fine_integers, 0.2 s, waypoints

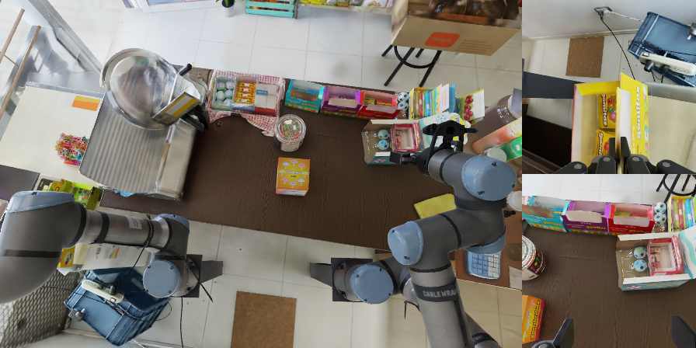R 366 -403 415, 48 0 -88, -2 -100 -1, 87. L 92 856 185, -21 -48 -85, -4 88 -48, 7. Camera 74 0 1195, 28 2 -96, 2 -100 -2
36618,-40277,41520,-30410,341,-7684,8715,9230,85575,18500,-232,-28340,7349,707

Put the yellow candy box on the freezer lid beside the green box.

36619,-40277,41520,-30411,340,-7683,8723,11270,88856,12175,-2997,-27584,6849,672
